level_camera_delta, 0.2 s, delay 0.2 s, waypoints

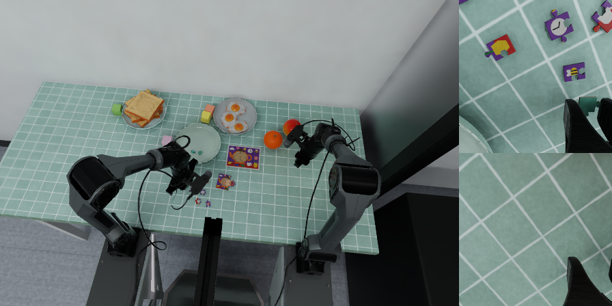R 285 941 472, -11 99 10, 66 0 75, 29. L -141 941 366, 0 100 0, -57 0 -82, 20. Camera 979, 2 89 46, 100 -2 0

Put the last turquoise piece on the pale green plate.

R500500500500498499501 L501478526500474500498
